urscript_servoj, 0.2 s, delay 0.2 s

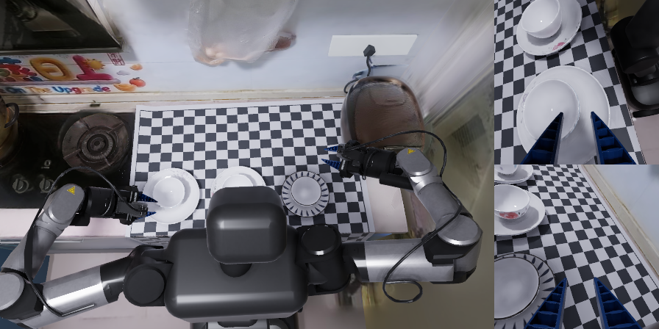R joints 114 -104 -93 -107 5 -44 -31, 359 -307 177, 42 69 -59, 91 -33 26, 32. L joints 58 89 47 -122 -44 -63 21, 215 283 140, 8 -67 -74, -95 17 -26, 32. Camera -46 -37 1206, 35 0 -94, -4 -100 -1
servoj([1.9974, -1.8135, -1.6258, -1.8633, 0.0803, -0.7629, -0.5448]) # right
rq_move(175) # right
servoj([1.0093, 1.5531, 0.8125, -2.1317, -0.7624, -1.0978, 0.3662]) # left
rq_move(175) # left

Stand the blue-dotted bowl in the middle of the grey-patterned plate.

halt
